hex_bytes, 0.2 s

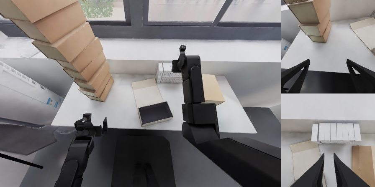R 227 415 429, 1 81 59, 100 -1 0, 24. L -251 502 126, -10 56 82, 99 16 2, 99. Base. Camera 650, 0 86 50, 100 0 0

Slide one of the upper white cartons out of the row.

800800800800800800C0380080080080080080002C8768267F6
